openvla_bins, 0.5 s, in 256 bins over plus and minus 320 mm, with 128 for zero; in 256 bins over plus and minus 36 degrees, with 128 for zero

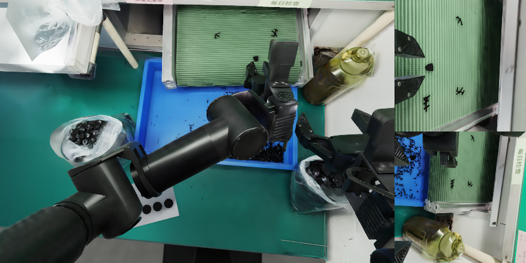R 296 -47 491, 9 -65 76, 99 -5 -16, 103. L 176 -185 609, 6 -63 78, 100 1 -7, 27. Camera 791, -7 -19 -98

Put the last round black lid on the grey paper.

128 128 128 128 128 128 255 128 119 132 127 128 128 72
